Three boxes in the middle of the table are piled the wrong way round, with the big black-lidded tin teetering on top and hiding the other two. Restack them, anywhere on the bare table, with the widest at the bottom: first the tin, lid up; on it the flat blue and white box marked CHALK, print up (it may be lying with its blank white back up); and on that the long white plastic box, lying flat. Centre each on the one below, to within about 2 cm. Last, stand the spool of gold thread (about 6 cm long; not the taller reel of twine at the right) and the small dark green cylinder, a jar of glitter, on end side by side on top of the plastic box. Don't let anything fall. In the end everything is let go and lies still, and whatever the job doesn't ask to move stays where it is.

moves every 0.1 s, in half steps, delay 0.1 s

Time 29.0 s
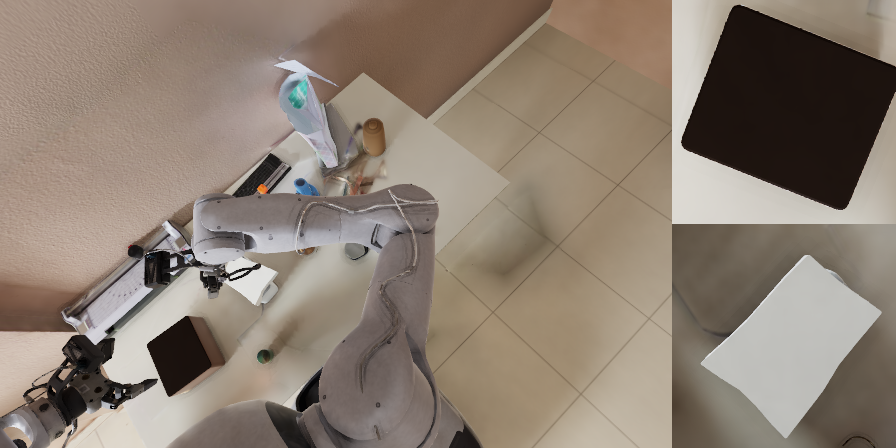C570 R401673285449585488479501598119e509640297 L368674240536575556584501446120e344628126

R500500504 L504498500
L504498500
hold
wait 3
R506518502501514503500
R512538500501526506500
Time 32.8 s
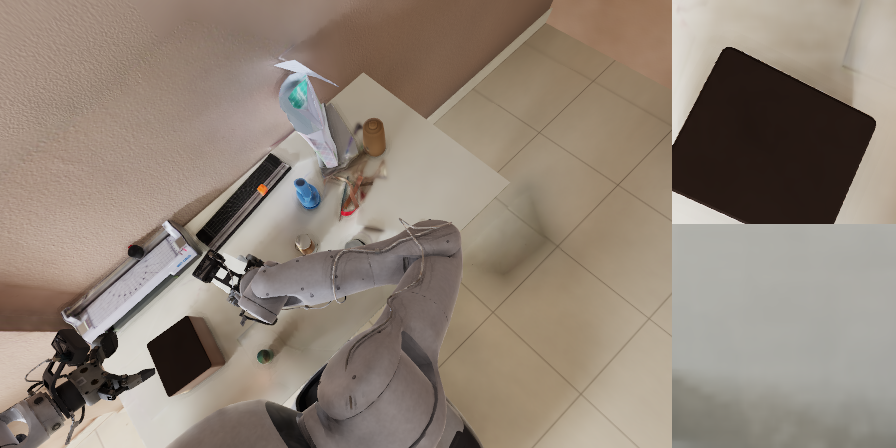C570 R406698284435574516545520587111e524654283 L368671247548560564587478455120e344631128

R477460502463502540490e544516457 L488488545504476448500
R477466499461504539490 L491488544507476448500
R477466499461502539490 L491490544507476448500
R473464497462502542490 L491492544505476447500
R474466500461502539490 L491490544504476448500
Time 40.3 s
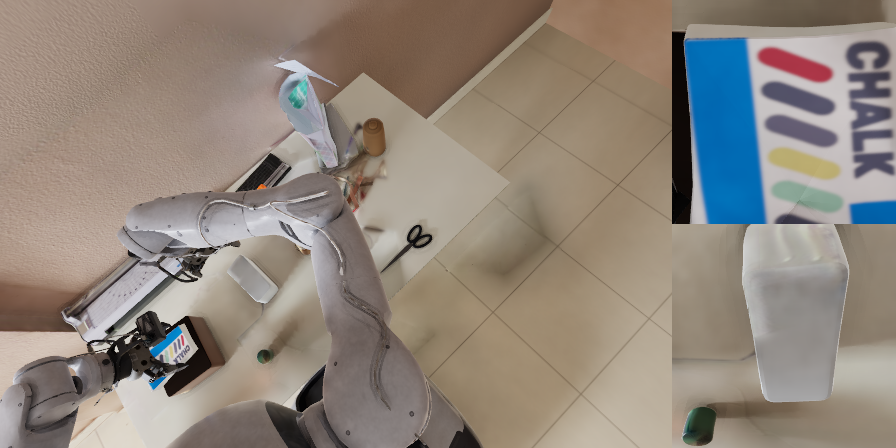C570 R395695298500600499569500572119e473626299 L374700244538588527559500419093e345642149

Re497466505 L504552490498504506490
R502496511 L506534494e498496503
L501516498e493488503
L493508496
L496502500
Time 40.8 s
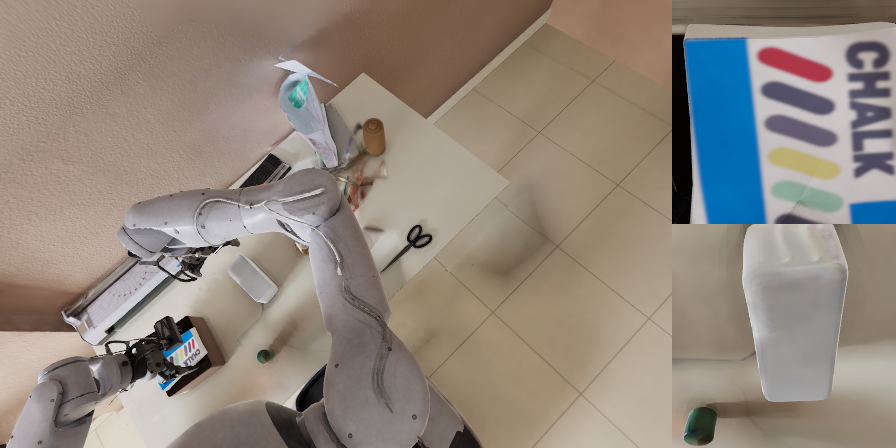C570 R395695298500600499569501572119e473623300 L375707243536589526557501418093e346643149

hold
hold
hold
hold
hold
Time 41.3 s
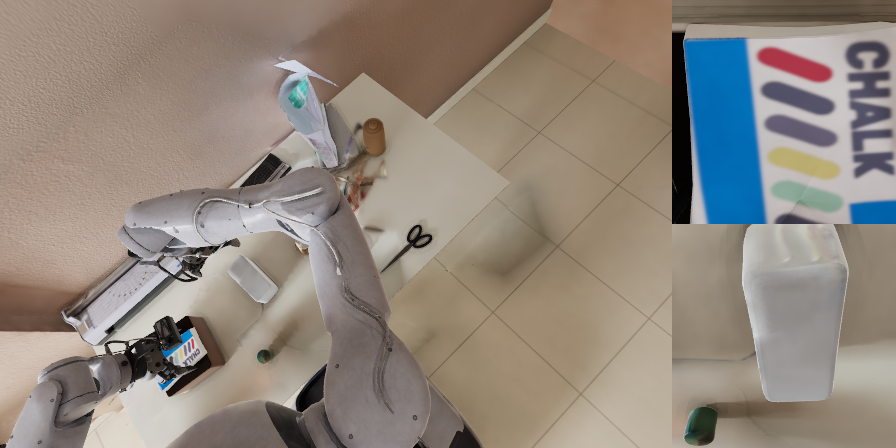C570 R395695298500600499570501572119e475624300 L375707243536589526557501418093e346643149

R508512491510498511500 L498502499500500500528
R518522483519498522500 L498502499500500500528
R535536468528494530500 L501500498500500500523
R541542465535494539500e619688443 L501500498500500500506e489482502
R548550447534496543500e632694411 L499468497e481468500
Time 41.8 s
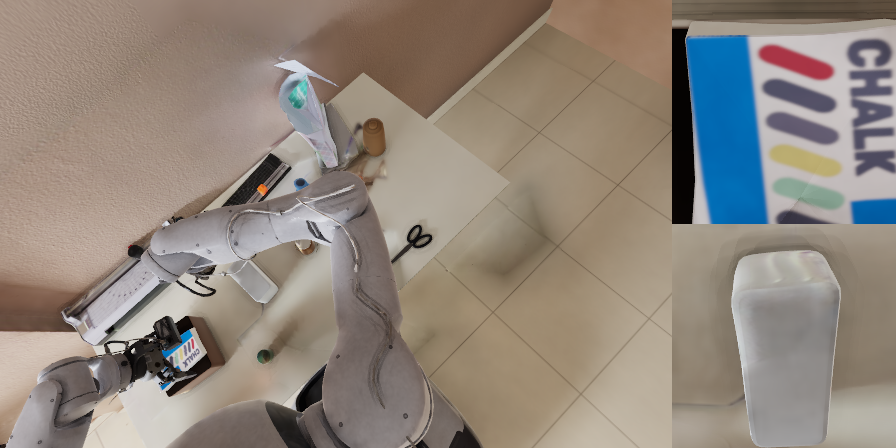C570 R398699296480596520567499575119e489637296 L375708243536589526558501418120e345641146

R554556444537498550500e648672386 L495436497
R555572450528498539500e634628386 L461426480508480498500
R549588456515498521500e599584399 L425430457513460494500
R529570473505500508500 L404440439513454494500
R512544484 L409442438514454492500
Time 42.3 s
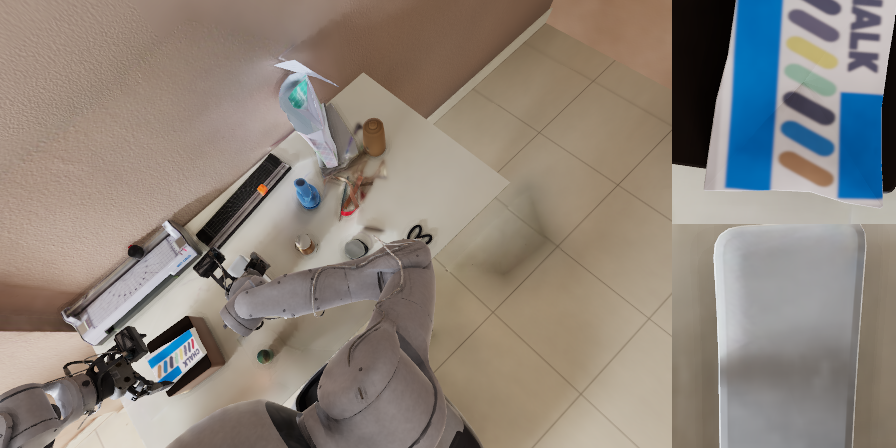C570 R406714289455580539565500576119e511665278 L362691235532586540574504433120e343629132

R500516496 L406444436514452492500
R500504496e503524466 L406444436514452492500
R498500496e501528461 L406444436514452492500
R499504490 L406446436513452494500
R499502494 L405446433513452494500
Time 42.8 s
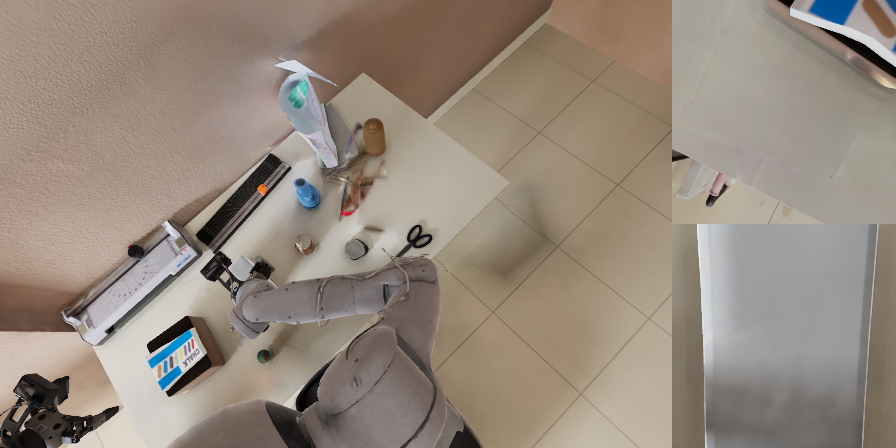C570 R407716288455580539566500576119e513669271 L338676220515577562596504472120e350607109

Re498518473 L405444433513452494500
Re500522462 L419456441510460495500
R502504494 L435466454509468496500
L463482476506482499500
L486494491503494499500e504482500
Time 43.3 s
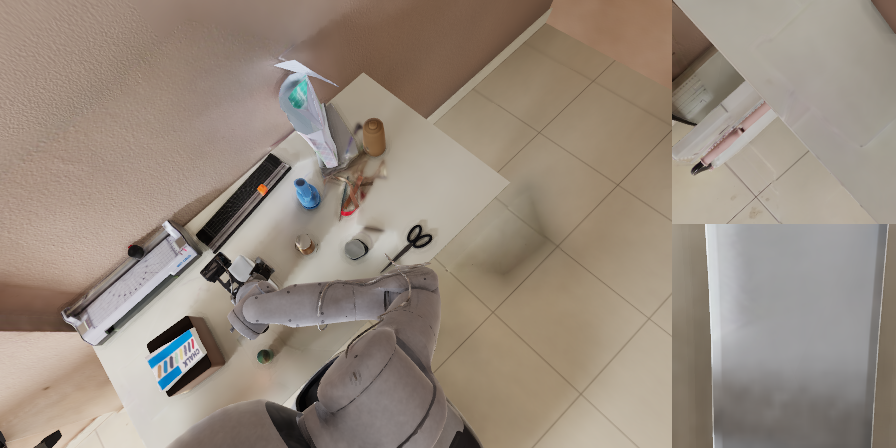C570 R406716288454580539565500576119e513671268 L320666207498571570600501502120e359591100

Le500488504
hold
hold
L497496501
L497498501
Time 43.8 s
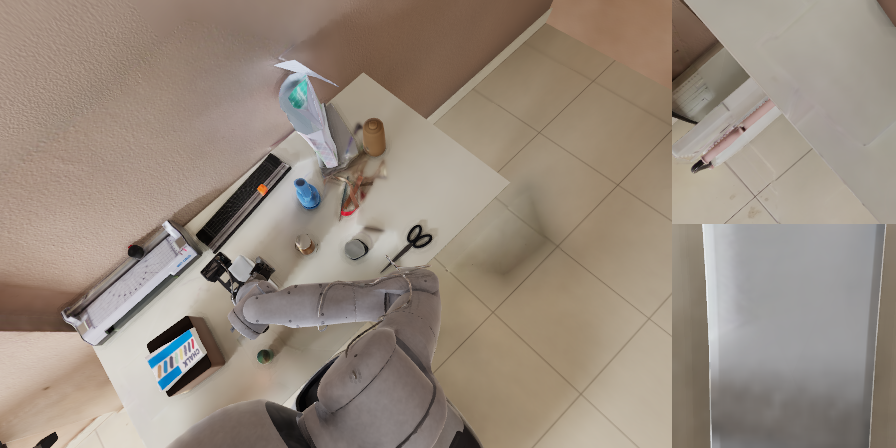C570 R407716288455580539566500576119e513672267 L320665207498571571600500502120e359590101

hold
hold
hold
hold
R500500500500500500460
R498500499500500500460
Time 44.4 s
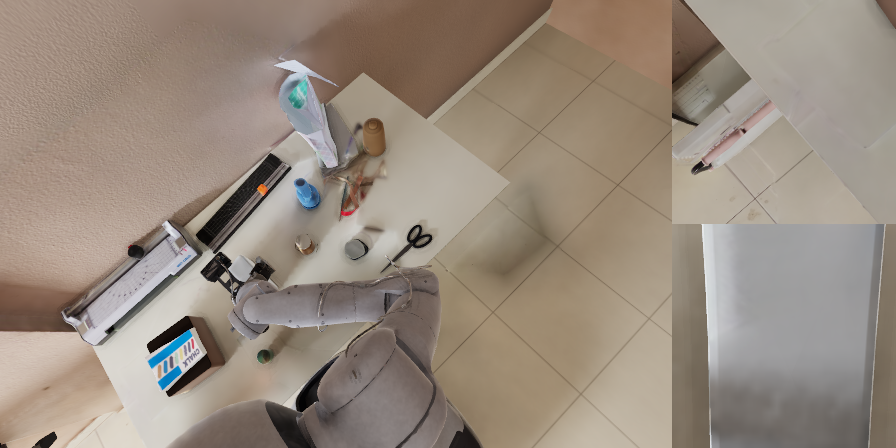C570 R407716288455580539566500576106e513672267 L320665207498570571600500503120e359590101

R498500499500500500460
R500500500500500500460
R500500500500500500460
R500500500500500500460
R500500500500500500460
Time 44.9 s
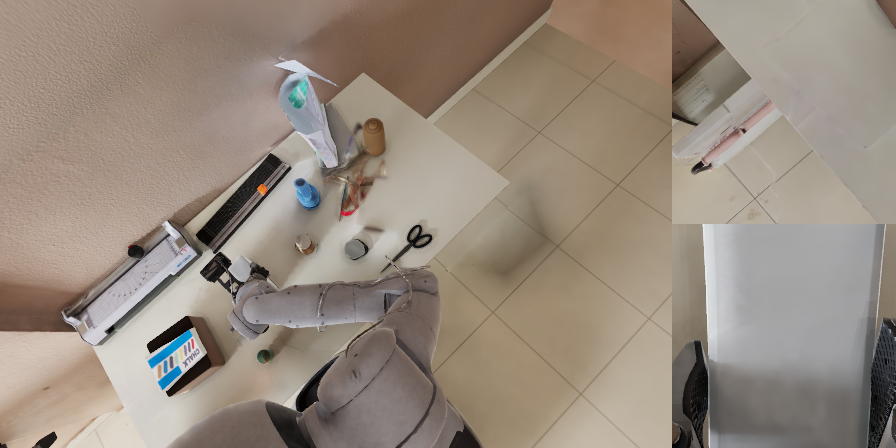C570 R406716288455580539565500576063e513672267 L320665207498570571600500503120e359590101

R500500500500500500460
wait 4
R500470500
R500440500
R483402494503490502490
R473384483503482502490e466492524
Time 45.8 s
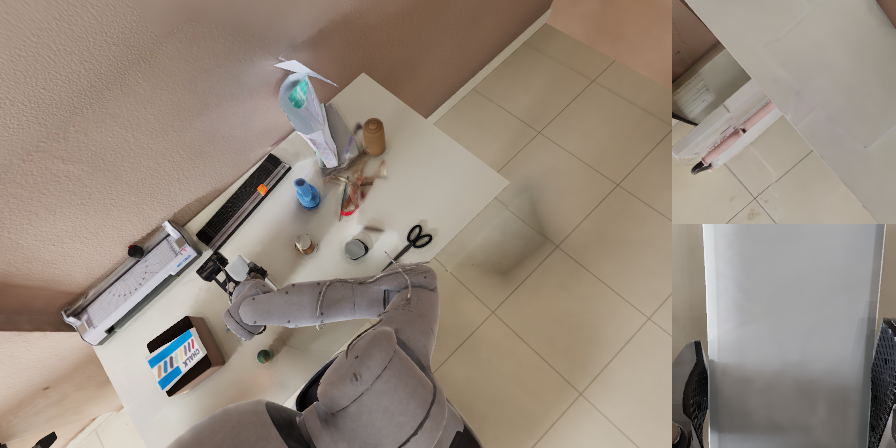C570 R407707286456582537564500577063e511670270 L320665207498570571600500503120e359590101

R454394461502464504490e459496519
R439414440500452507490
R436442433501448506490
R433460429501446503490
R433472429499446502490e446474537
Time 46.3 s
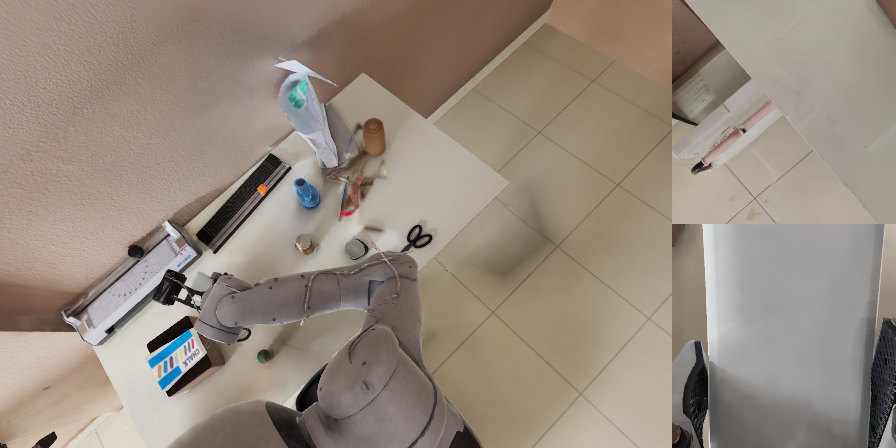C570 R393689271443581514525500597063e500668276 L320665207498570571600500503120e359590101

R432474431501446503490e444468540
R435474438503446502490
R433474429501446503490
R433474427501446503490
R433474427501446503490e420456522
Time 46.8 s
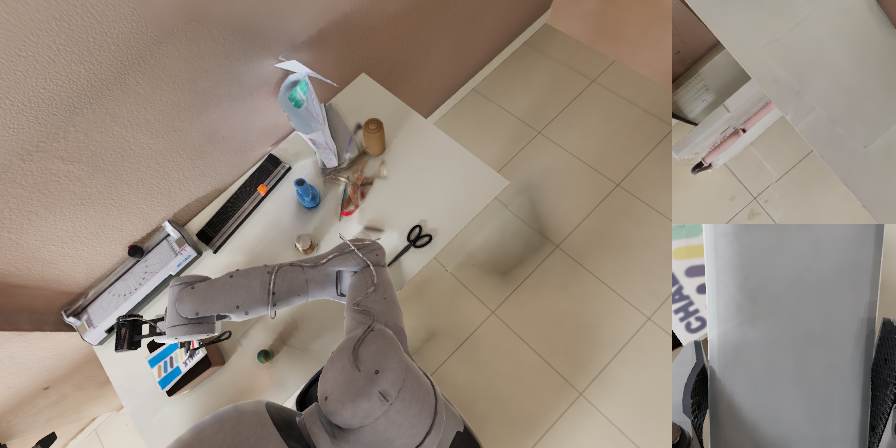C570 R378685251444581484474501597063e484662281 L320665207498570571600500503120e359590101

R433484429499446502490e421450521
R435494438503448502490
R458528462501470503490
R483554482499490502490
R501554498e508502503
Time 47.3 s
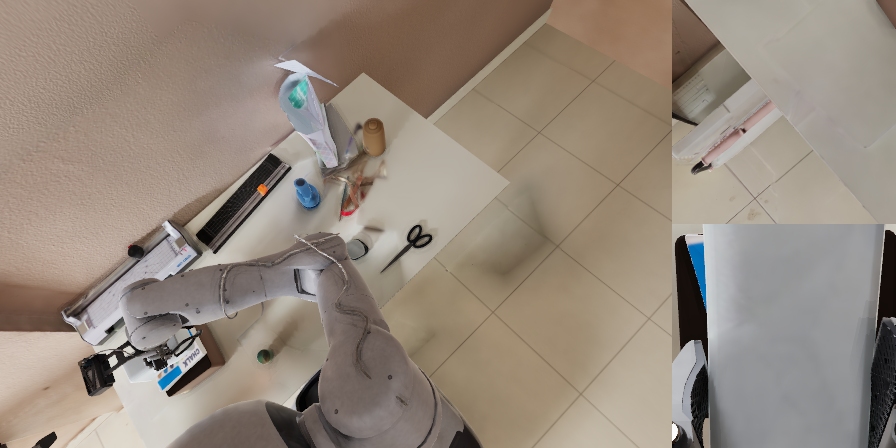C570 R366688239451580466443500582063e470656282 L320665207498570571600500503120e359590101

R501534498e506496506
R500512504
R500504504
R500502504
hold
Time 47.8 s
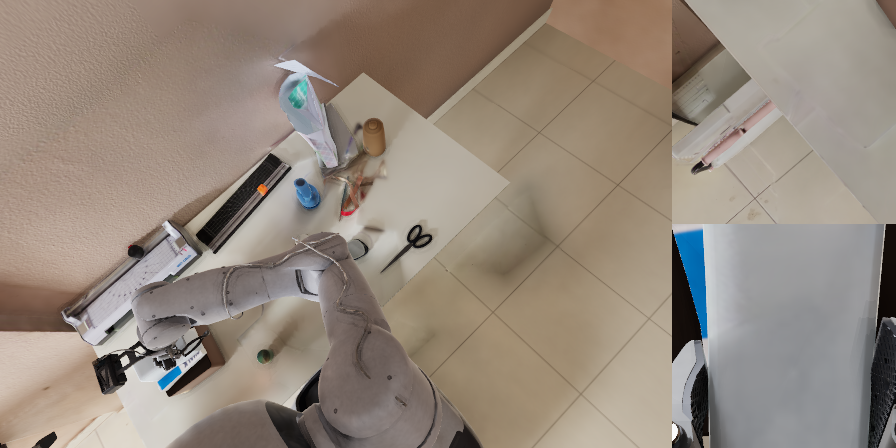C570 R366692238452580465442501582063e471656282 L320665207498570571600500503120e360589100

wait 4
R501500503500502500540 L500468500
R501500503500502500540 L500436500
R500500500500500500540 L507398507499502502500
R500498496500500500530 L517382511499504502500
R501468498500500500517 L557416526498516506500
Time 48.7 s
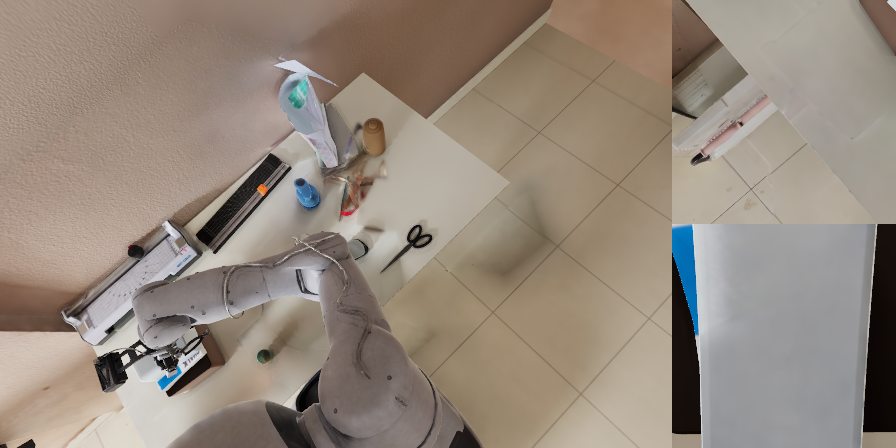C570 R366693239451581466443501582112e472656283 L322648208499571570600499503120e362586099

R503438499500500500507 L593464536493526507500
R531452536501504498500e524472537 L615516540491528504500
R567484571503508495500e566474549 L613544543493528503500
R587512598508512491500 L614562537492530502500
R589516594506514490500 L613560538492530502500
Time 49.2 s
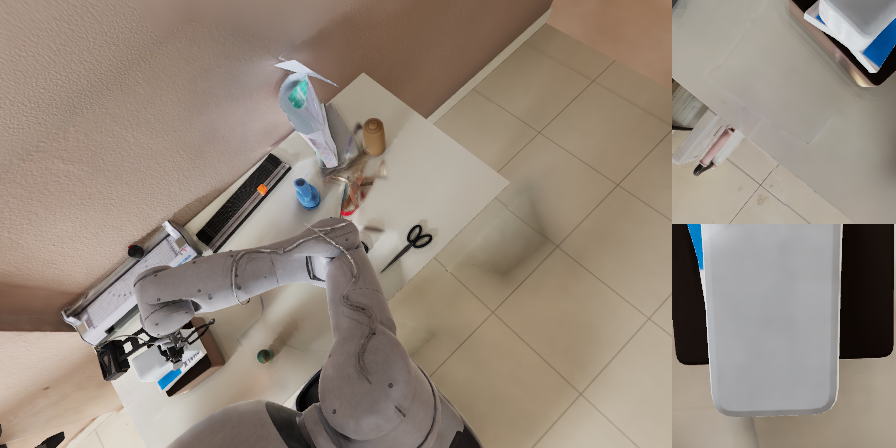C570 R378686250453583470447501585119e481651289 L347652217510577563598504480120e358592102

R590518593505514489500 L613560538492528502500
R590518593505512489500 L615558540494528501500
R590518593505512492500e595460525 L617558539494530501500
R590518593505512492500e594456519 L617558539493530500500
R594518595507512488500 L617558539493528500500
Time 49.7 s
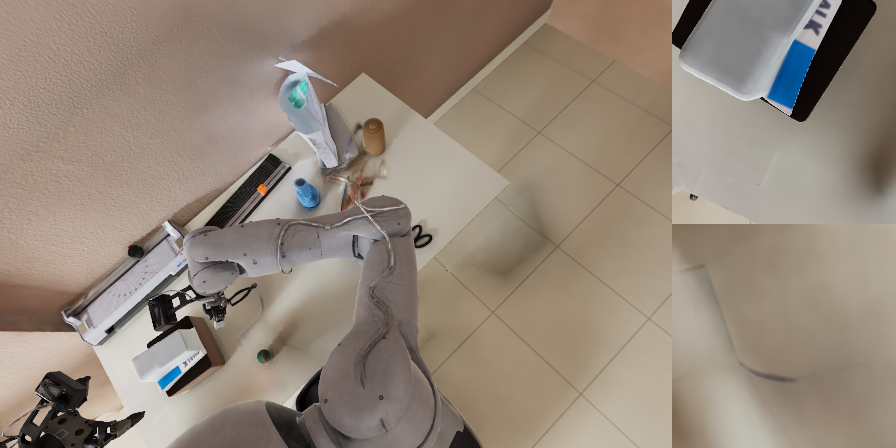C570 R400690273458588477456502590119e504645295 L374669226521583552590505456120e348618116

R590516593505514489500 L616556541494528501500
R590518590505514489500 L617556539493530500500e506616603
R590518593506514490500 L613556538493528500500e515598607
R591516591504514490500 L615556540493528500500
R593518592505514489500 L612558536492528502500
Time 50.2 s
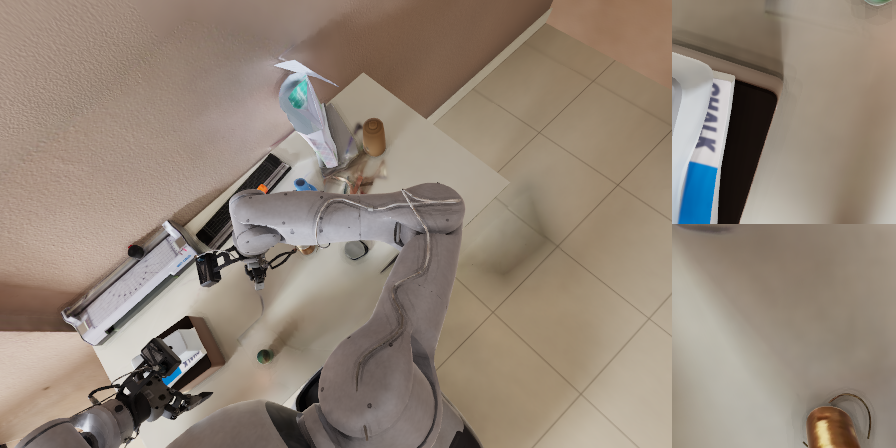C570 R422694295464592485466501594119e522636295 L401684235530587540577503436120e348644141

R578516578505512492500 L612558536492528502500
R562512563503510492500 L611560535491528504500e526528611
R535506534500506496500 L593548528493524503500e517508596
R511502512 L570538523495520504500
L536520514499510502500
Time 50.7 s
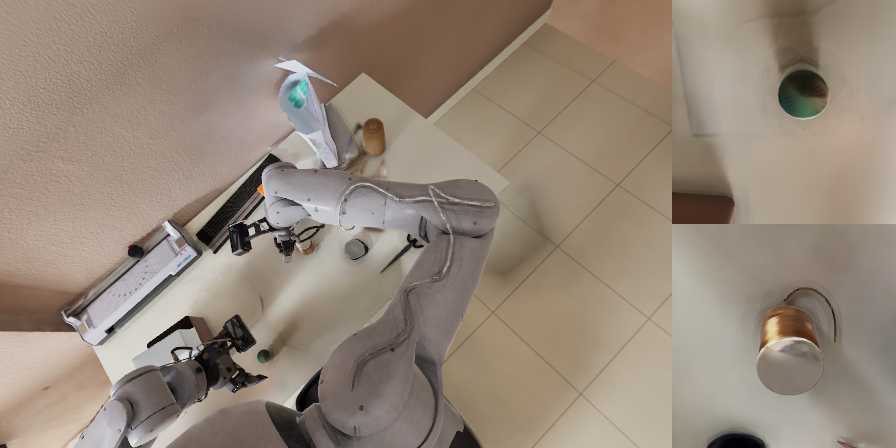C570 R435697308468594490472501596119e531630293 L426698243535590527561500421120e354653163

L514504504
hold
hold
hold
R512516503497500512500 L495524492
R525534506493498526500 L490550486
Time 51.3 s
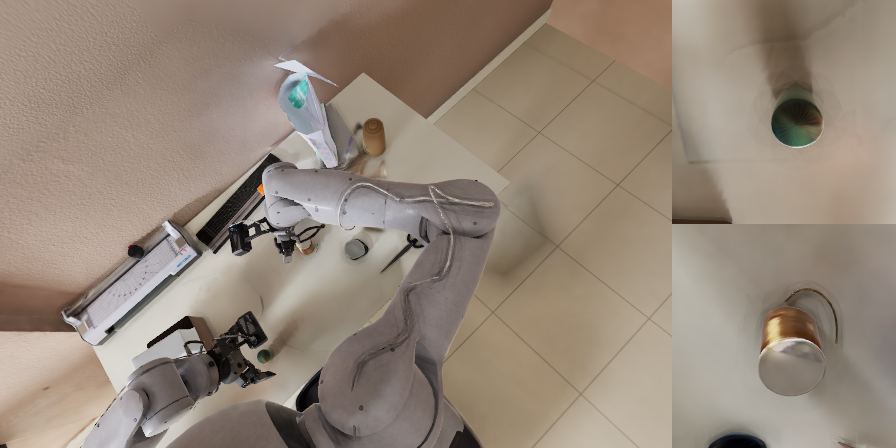C570 R434697308462592488471500596119e533629292 L427700244535589528560501420120e356654165

R551564513489500533500 L480580475
R560580517487502539500 L478594472497502501500e497504460
R553590510490502520500 L484588476e503506473
R534588503495502504500 L491572487
R508558495 L499548494
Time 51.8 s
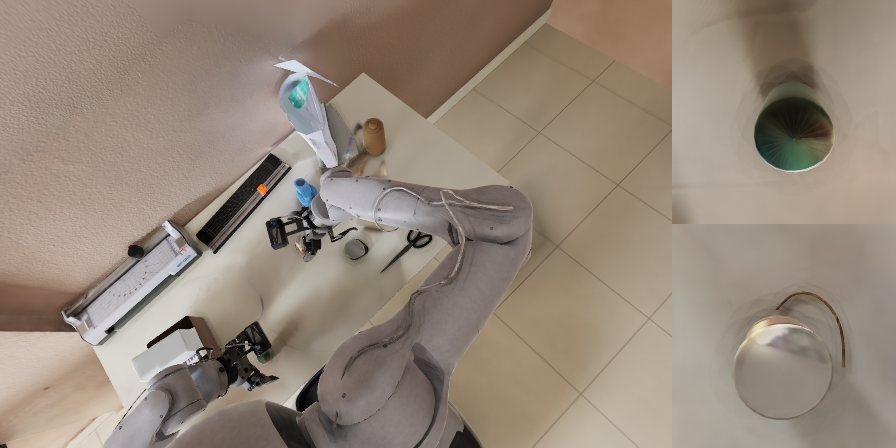C570 R443714311441579483471500596119e541626287 L423720239535590527559501420120e356656158

R500534493 L500530496
R498514496 L503512499
R499506497
hold
hold
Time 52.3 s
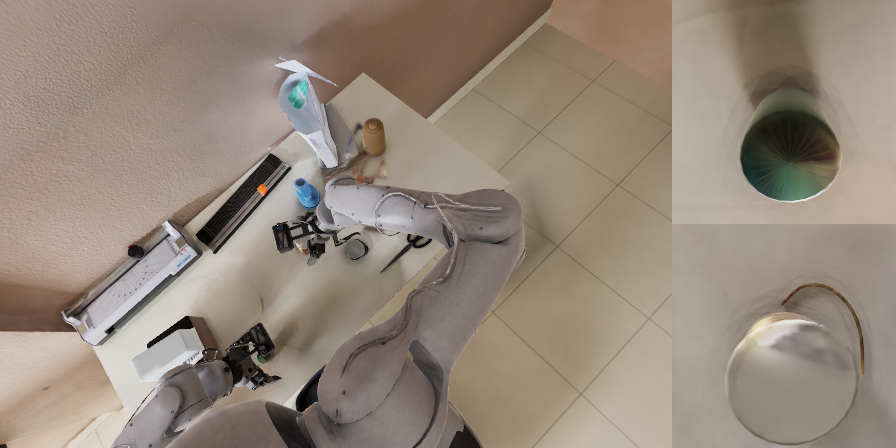C570 R443718310441579482471500596119e540629288 L423724239535590527560501420120e357657157

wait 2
R498502499500500500460 L500500500500500500460
R500502500500500500460 L500500500500500500460
R500500500500500500460 L500500500500500500460
R500500500500500500460 L500500500500500500460
R500500500500500500460 L500500500500500500460
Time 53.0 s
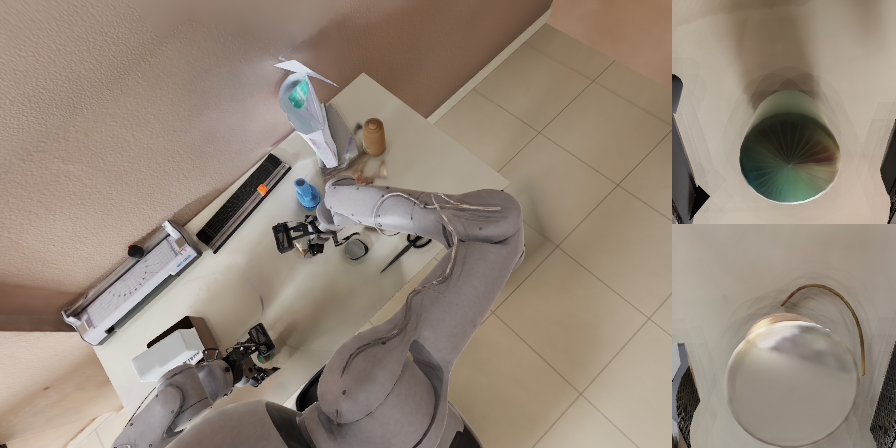C570 R443718310441579482471500596060e540629288 L423724239535590527559501420061e357657158

R500500500500500500460 L500500500500500500460
R500500500500500500460 L500500500500500500460
R500500500500500500460 L500500500500500500464
R500500500500500500460 L500500500500500500464
L500500500500500500464
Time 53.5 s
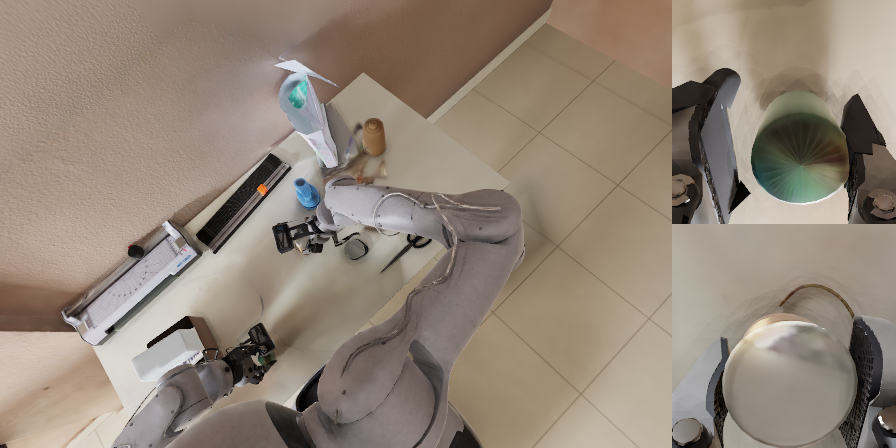C570 R443718310441579482471500596044e540629288 L423724239535590527559501420037e356656158

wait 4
L500470500
L500440500
L497406505
L495388504
L489378507
L481380507502496501490
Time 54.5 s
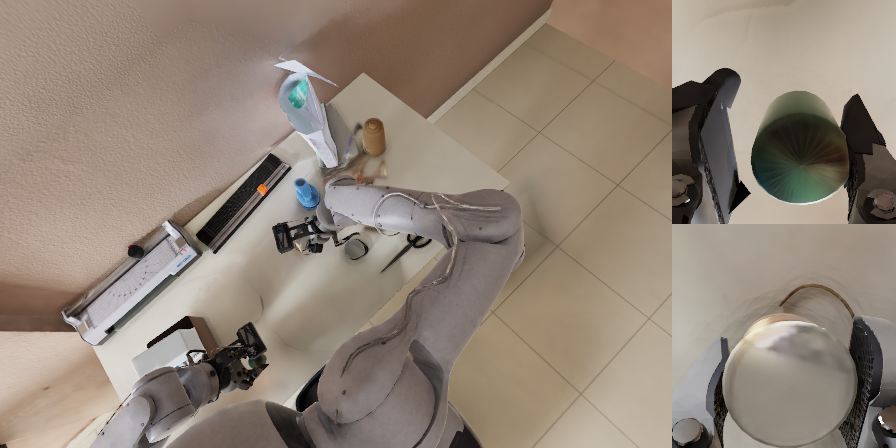C570 R443718310441579482471500596044e540629288 L424701238536590525559499419037e352651159

L451392507503490502490
L429404504504486500490e450428482
L400436501502480501490e445422456
L383458502502478504490
L376476497501474503490
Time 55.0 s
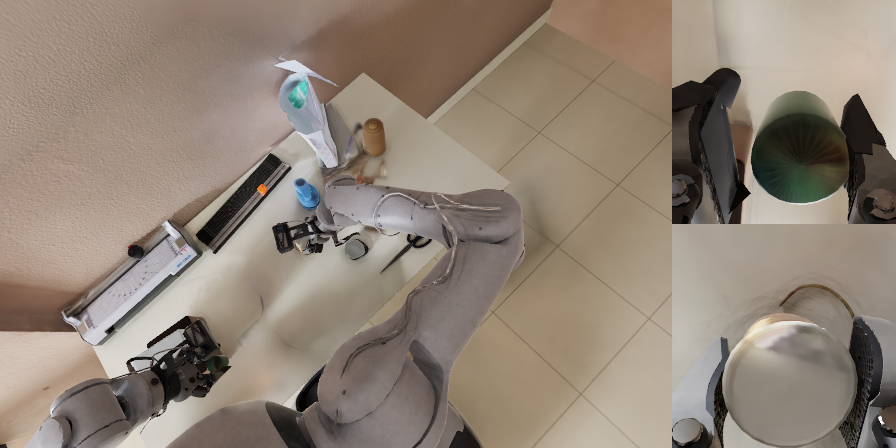C570 R443718310441579482471500596044e540629288 L405681238532590530569499428037e343638154

L376482497501474503490
L376486495501474503490e485448434
L377486496500474500490e490450441
L375486496499474502490
L375486496501472503490
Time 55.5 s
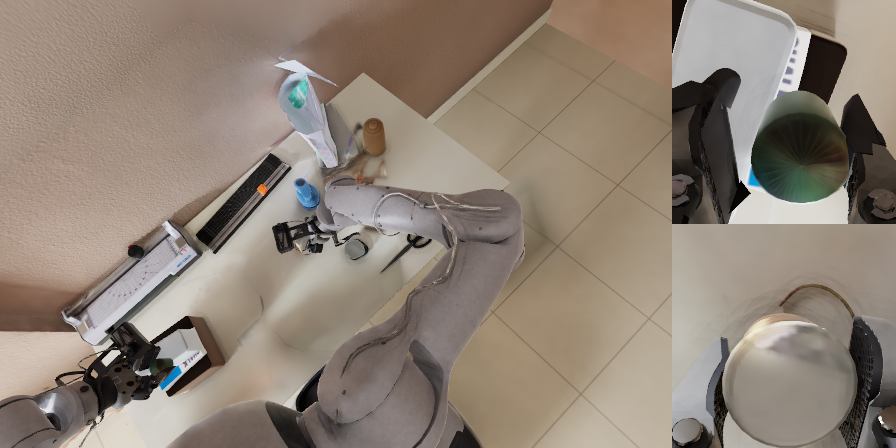C570 R443718310441579482471500596044e540629288 L374677237524590537584500445037e340628139

L417514497502482501490
L456544498500490500490
L487546494
L496530495
L501512498
